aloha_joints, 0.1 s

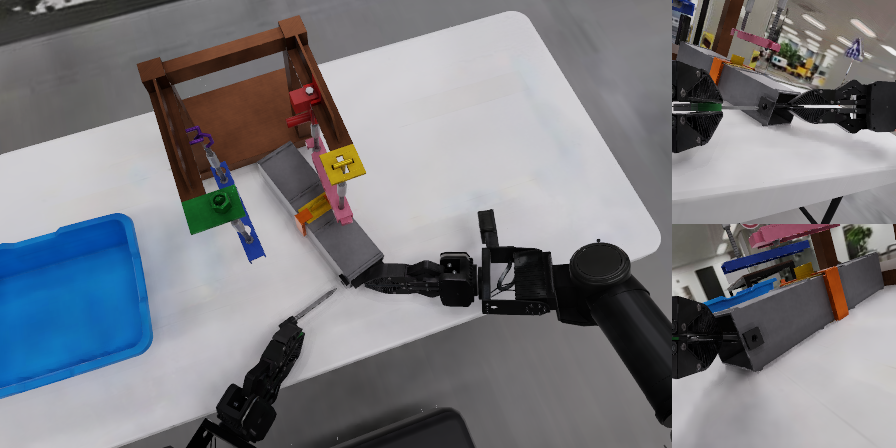R joints -8 -23 6 -60 -97 68 10, 389 -104 44, 39 87 -30, -40 -13 -91, 3. L joints -35 46 -103 -88 -21 2 44, 345 50 38, 67 -72 -19, -40 -13 -91, 7. Camera 227 17 817, 33 -11 -94, -32 -95 0
[-0.604, 0.810, -1.798, -1.532, -0.366, 0.041, 0.766, 0.07, -0.140, -0.407, 0.098, -1.049, -1.687, 1.185, 0.175, 0.02]

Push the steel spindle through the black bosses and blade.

[-0.612, 0.802, -1.798, -1.533, -0.366, 0.042, 0.753, 0.00, -0.140, -0.407, 0.098, -1.049, -1.686, 1.185, 0.175, 0.00]
